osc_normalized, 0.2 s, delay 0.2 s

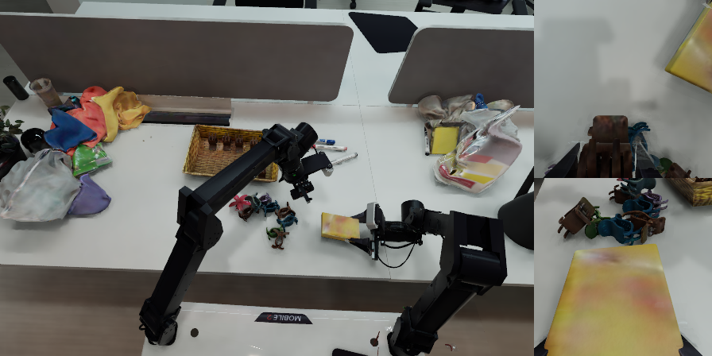R 288 -180 54, 15 93 -32, 99 -17 -2, 60. L 368 -41 125, 7 -31 -95, -93 -37 5, 25. Camera -113 45 896, 56 2 -83, 5 -100 1

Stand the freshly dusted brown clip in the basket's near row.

[0.000, 0.000, 0.000, 0.000, 0.000, 0.000, 0.52, 0.193, 0.260, -0.002, -0.005, -0.086, 0.441, 0.59]
